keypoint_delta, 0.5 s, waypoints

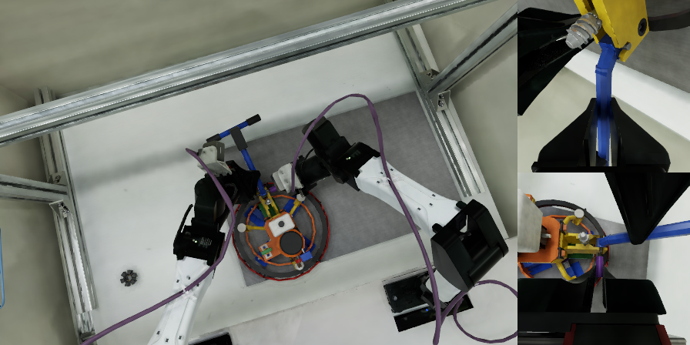R 54 873 134, -78 55 -32, -45 -13 88, 13. L -15 816 154, 38 50 78, -80 61 0, 14. Camera 956, 0 98 19, 100 0 0

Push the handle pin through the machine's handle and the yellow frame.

R491502506498490494509496471 L500500500511492501489509501
